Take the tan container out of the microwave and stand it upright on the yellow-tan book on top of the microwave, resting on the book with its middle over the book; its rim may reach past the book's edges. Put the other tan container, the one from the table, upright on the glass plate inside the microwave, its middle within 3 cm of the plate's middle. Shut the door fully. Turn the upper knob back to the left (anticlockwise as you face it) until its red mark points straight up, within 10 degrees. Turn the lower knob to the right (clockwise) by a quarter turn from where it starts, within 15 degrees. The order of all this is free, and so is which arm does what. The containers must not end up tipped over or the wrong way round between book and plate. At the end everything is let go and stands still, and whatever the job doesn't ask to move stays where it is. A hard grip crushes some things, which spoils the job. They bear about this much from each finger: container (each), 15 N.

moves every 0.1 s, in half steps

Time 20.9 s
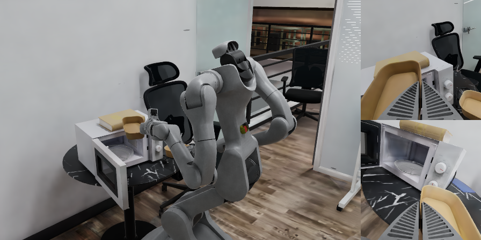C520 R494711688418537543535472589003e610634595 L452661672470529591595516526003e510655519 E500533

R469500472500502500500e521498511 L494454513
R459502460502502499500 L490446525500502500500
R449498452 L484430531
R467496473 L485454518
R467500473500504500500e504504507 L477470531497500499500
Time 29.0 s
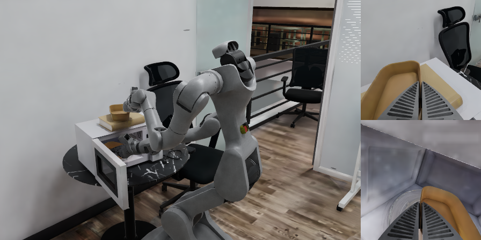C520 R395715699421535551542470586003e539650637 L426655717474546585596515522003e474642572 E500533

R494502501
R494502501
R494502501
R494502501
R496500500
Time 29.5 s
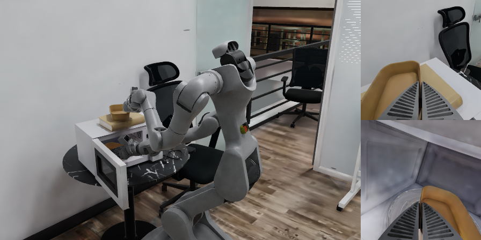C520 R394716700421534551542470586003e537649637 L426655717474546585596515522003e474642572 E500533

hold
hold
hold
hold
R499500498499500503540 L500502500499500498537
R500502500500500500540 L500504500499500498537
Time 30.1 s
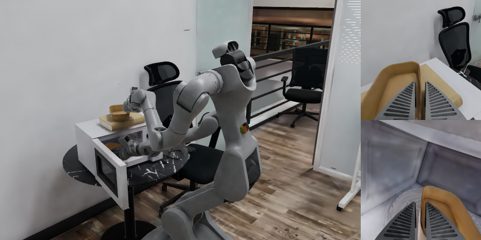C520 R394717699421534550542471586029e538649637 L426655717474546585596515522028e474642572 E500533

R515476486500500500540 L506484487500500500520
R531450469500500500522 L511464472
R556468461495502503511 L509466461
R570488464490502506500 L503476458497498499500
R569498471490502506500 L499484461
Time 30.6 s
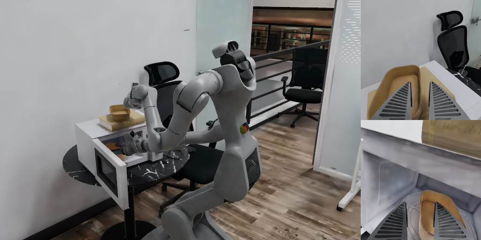C520 R403707693420532550545477586059e552655632 L428647710474545585597514522038e473642569 E500533

R571502475488504507500 L489492455499494498500
R575504473486504511500 L482502448501494497500
R577502472486504511500 L480508444501494497500
R552504482490504506500 L489510462
R552502482489504509500 L489512462499496498500
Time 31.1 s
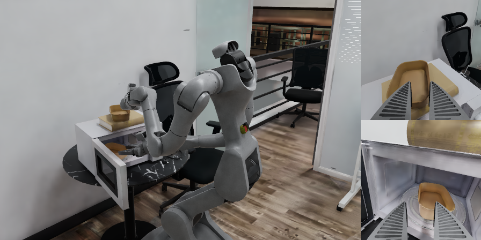C520 R418706687419531550549490587059e569657625 L424646700471544585596513526038e474645563 E500533

R563494480485504514500 L482512452501494497500e519518474
R574498476483504515500 L482514443501494497500e522520470
R549502484491504508500 L491510466
R549502491487504510500 L487508459499496498500
R558492495480506517500 L477508439501494497500
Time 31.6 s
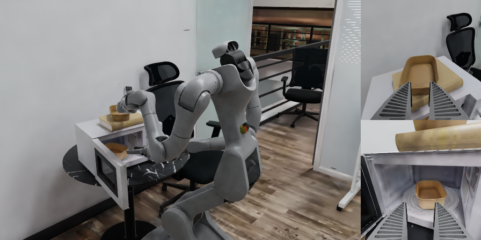C520 R431704684417528549553508585059e581656620 L419647689468543584595511530038e477648556 E500533

R552496496485506514500 L481512446501494497500
R547498497483506515500 L486514450501494497500
R549494503478506518500 L481510439501494497500
R542496503483506515500 L485510448
R538496505483506515500 L486510450501496497500e523512476
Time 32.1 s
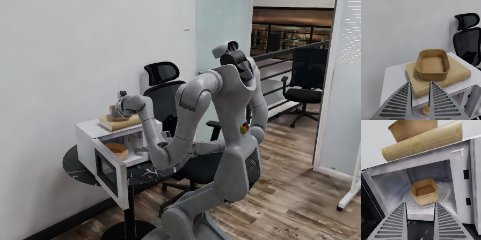C520 R442703684416524549554529579059e590653615 L414649675464543583593509536038e481651547 E500533

R541496510478506518500 L479510440502494496500e531514474
R536496509485506514500 L485508453501494497500
R533494508485506514500 L487508452501496497500
R536494513479506520500 L477508436501494497500
R531494512483506515500 L484508451
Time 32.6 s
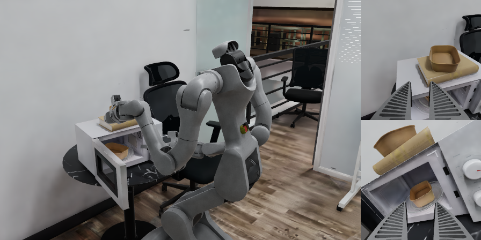C520 R450702687415520549552550569059e594651612 L408650661461543582591506541038e486653540 E500533

R531498512485506514500e507490481 L487508452502496499500
R534494517481508519500 L479506440503494498500e532510476
R529498513483506515500 L487508452
R529500513482506513500 L486508455501496497500
R534496517480508517500 L479506443503494498500
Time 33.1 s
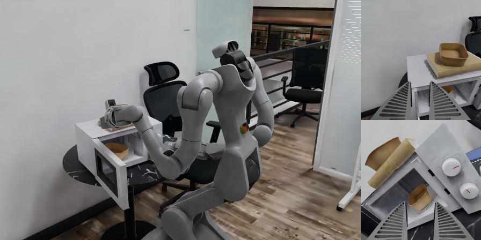C520 R457701690416516551547568556059e596649609 L403651647458542580589503545038e491654534 E500533

R527494514485506514500 L485506453502494499500
R528496515483506515500 L489514455501496497500
R533494520479506520500 L484520444502496496500
R527496514485506514500 L488520453
R526498512484506512500 L492532460501498497500
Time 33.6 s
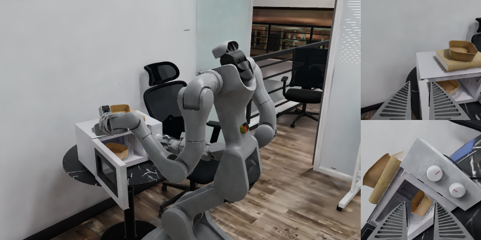C520 R463699694416512554539582542059e598648607 L398655634455541579587501549038e498655528 E500533

R531494516478506518500 L491542454501496497500e544508487
R525498510485504514500 L494538464e538506493
R523498511485504514500 L497546469
R527500521478506518500 L496560467
R521500515482504513500 L503552477501500497500
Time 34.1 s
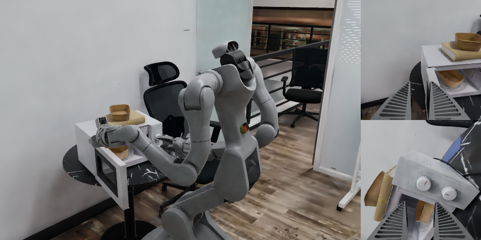C520 R470698700418509556527593525059e599647607 L396665625454541579586500551038e506656525 E500533

R510498524486504511500 L505554481
R504496537487504513500 L503556482
R500494538488502512500e497512523 L503556482
R495498519494500506500e502508518 L504532491
R492500517 L502526492
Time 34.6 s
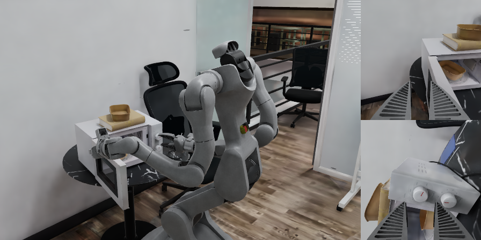C520 R471697707419508558520597515059e598649609 L396676621454541579586500551038e512656524 E500533

R488500519 L502526492
R489500521 L502528492
R489500516 L503522493
R491502512 L500518493
R493502511 L501516494
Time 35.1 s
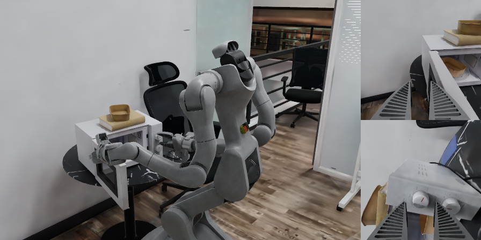C520 R468697711419507558520597516059e596651612 L396681619454541579586500551038e514656523 E500533

R495502510 L501514497
R495502508 L501512497
R495502508 L500510496
R496502509 L500510496
R497502507 L501510497
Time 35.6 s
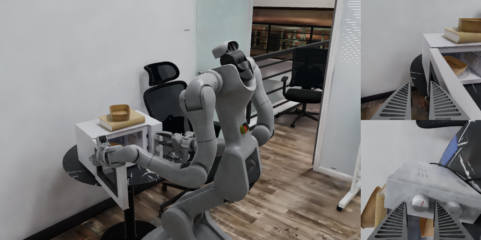C520 R467697713419507558520597516059e595652614 L396684618454541579586500551038e515656523 E500533

R499502503 L502506499
hold
hold
hold
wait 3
R497502499500500500474
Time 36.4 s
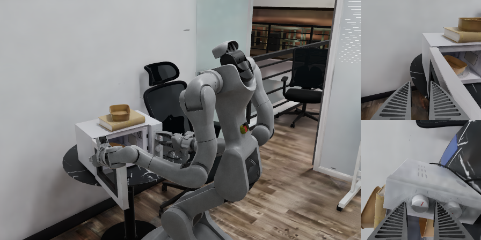C520 R467697713419508557520597516052e595652614 L397684618454541579586499551038e515656523 E500533

R496502500500500500474
R496500500500500500489
hold
hold
hold
R498500501502500496500
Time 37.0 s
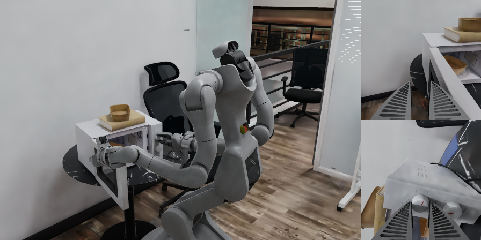C520 R467697713418507557520597516036e595652614 L397684618454541579586499551038e515656522 E500533

R498500501505500492500
R498500501509502488500
R500498500511502484500
R502498499515500479500
R502498499520500476500
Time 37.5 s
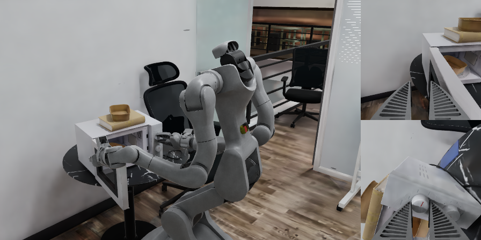C520 R467698713420513559533591525036e596651614 L397684618454541579586499551038e515656522 E500533

R501498497522500475500
R501498497521500473500
R501498497521500473500
R501498497519500474500
R501498497520500476500
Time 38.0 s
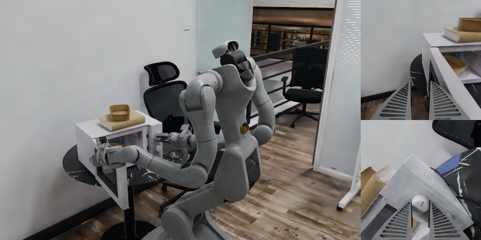C520 R467698713424521562552576539036e598651614 L397684618454541579586499551038e515656522 E500533

R499498498522500475500
R498498497521500473500
R498498497519500474500
R498498497519498474500
R498498497521498473500
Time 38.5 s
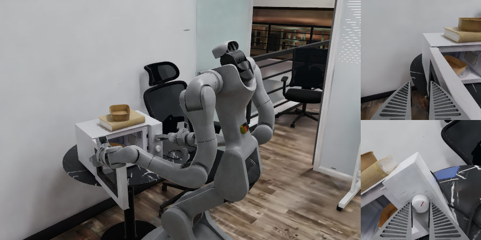C520 R467698713430526566568553551036e599651616 L397684618454541579586499551038e515656522 E500533

R496498498521498473500
R496498498519500474500
R495498496519500474500e490502499
R495496496519498474500
R495498496519498474500
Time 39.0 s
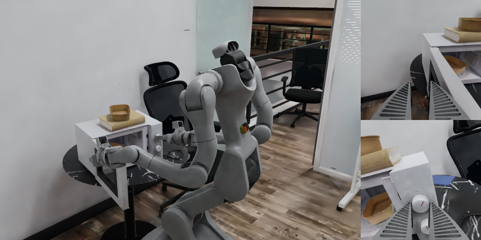C520 R467698714437530571577526558036e597652617 L397684618454541579586499551038e515656522 E500533

R495498496522498475500
R495498496522498475500
R495498496521498473500
R495498496521498473500
R495498496519498474500
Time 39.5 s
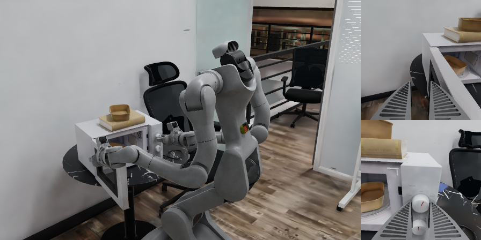C520 R467698714444531577580492560036e594654620 L397684618454541579586499551038e515656522 E500533

R495498496519500474500e477504493
R494498494521500473500e474502488
R492498495519500474500
R493498497519498474500
R495498496515498479500
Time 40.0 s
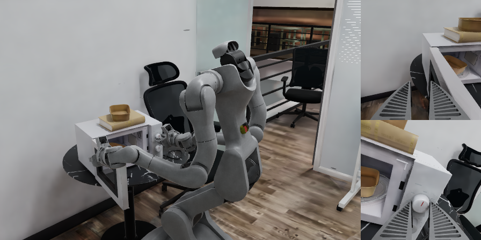C520 R468698714452529583575464556036e589655619 L397684618454541579586499551038e515656522 E500533

R495498496513498483500e480498482
R493498497508498490500e486496481
R494498494
R495498496
R495498496
R495498496
R495498496
R495498496
R495498496
R495498496
R495498496
R495498496
R495498496
R495498496
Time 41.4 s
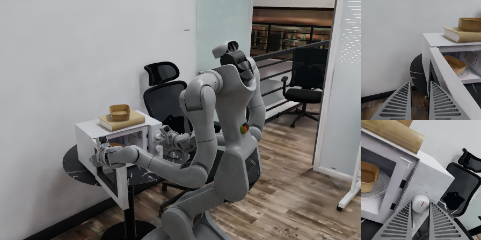C520 R468698714454528584572457554036e587655618 L397684618454541579586499551038e515656522 E500533

R497498495500498500540
R496498493500498500540
R501500494501500502528
R501504494500500500509
R500528496e491494482
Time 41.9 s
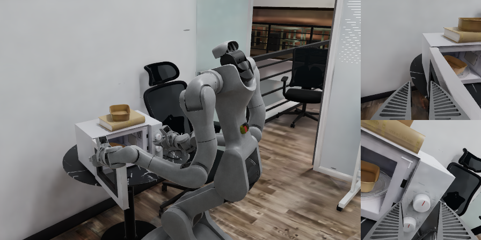C520 R468699713453528584572457555078e587655617 L397684618454541579586499551038e515656522 E500533

R499550498499498503500e485496483
R501558497
R499546498
R498534501
R498516504
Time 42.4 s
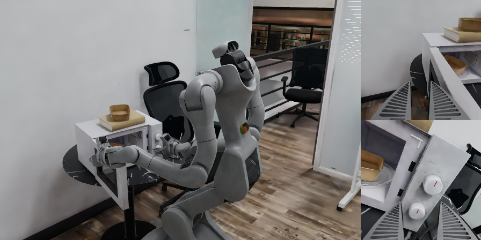C520 R468711713452528583571457555078e584654616 L397684618454541579586499551038e515656522 E500533

R498512504498502504500e488498491
R498516504e487498490
R494514499
R496510500
R498506504
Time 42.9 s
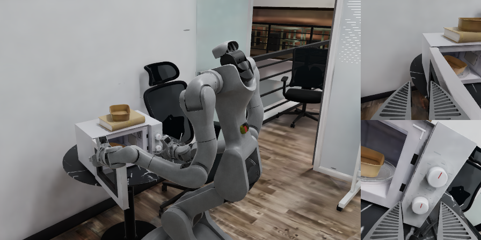C520 R468715713453529583572459556078e582654615 L397684618454541579586499551038e515656522 E500533

R498504504
R498504504
R498506504
R498506504
R498502504
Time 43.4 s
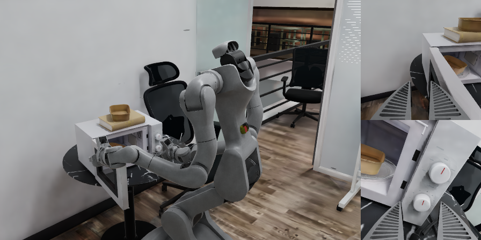C520 R468718713452529583572458555078e581655616 L397684618454541579586499551038e515656522 E500533

R498498504
R499496503
R499496503
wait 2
R498496501499500503460
R498492501499500503460
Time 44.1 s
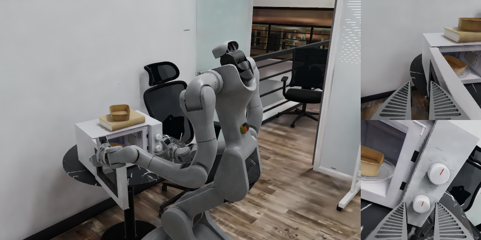C520 R467717714452528583573459555048e581655616 L397684618454541579586499551038e515656522 E500533

R500496500500498500474
hold
hold
hold
R502502499497500502500
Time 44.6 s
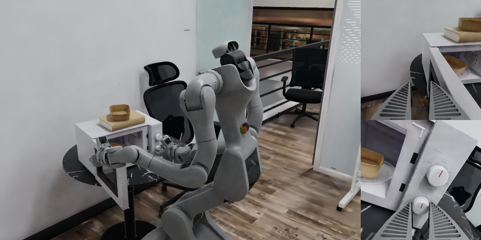C520 R467716714452528583573460556035e582655616 L397684618454541579586499551038e515656522 E500533

R502502499496500505500
R502502499491500512500
R502502499487500517500
R502502499483500522500
R502502499481500526500
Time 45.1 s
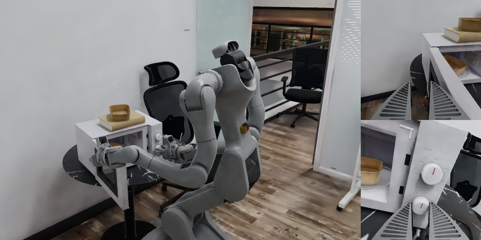C520 R467716714448529580577477559035e584654615 L397684618454541579586499551038e515656522 E500533

R502502499479500527500
R502502499477500528500
R502502499477498528500
R502502499479498527500
R501502497479500527500
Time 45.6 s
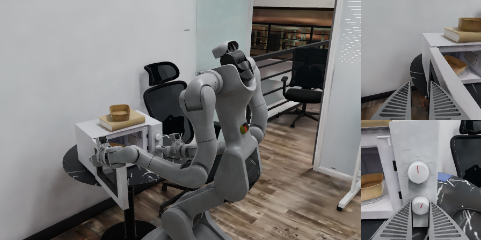C520 R467716714441530574579505561035e587654615 L397684618454541579586499551038e515656522 E500533

R501502497479500527500
R501502497479500527500
R501504497479500527500
R501504497479500527500
R500502496479500527500
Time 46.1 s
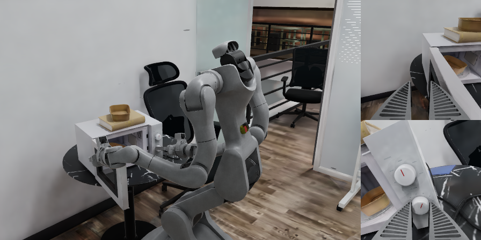C520 R467716714433528568573539556035e589653614 L397684618454541579586499551038e515656522 E500533

R500502496477500528500
R498504497477500528500
R498504497479498527500
R500502496479498527500
R500502496479500527500
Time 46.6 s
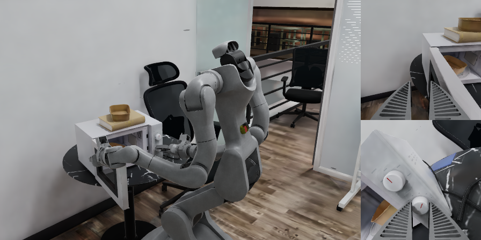C520 R468716714426523563559566546035e588653614 L397684618454541579586499551038e515656522 E500533

R500502496479500527500
R498502497479500527500
R496502498479500527500
R495502496479500527500
R495502496479498527500
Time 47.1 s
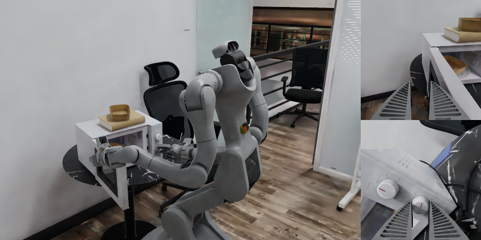C520 R468716714421515560540586531035e586654614 L397684618454541579586499551038e515656522 E500533

R493500497481498523500
R493500497485500518500
R493500497493500511500
R493500497e504502510
R493500497e508502509
